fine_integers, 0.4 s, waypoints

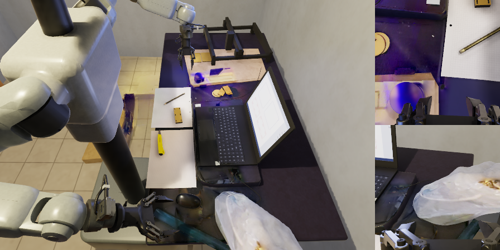R 301 -331 202, 80 22 -56, 27 -96 1, 89. L 308 523 97, 5 -35 -93, -99 -15 0, 53. Camera 345 -538 901, -2 62 -78, 100 3 0
30056,-33099,20188,-26484,-3675,-14028,8940,30788,52307,9725,21777,-18772,3993,5259

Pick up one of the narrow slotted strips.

30056,-33099,20188,-26484,-3675,-14028,8940,27902,37298,7285,20059,-16937,6944,5193
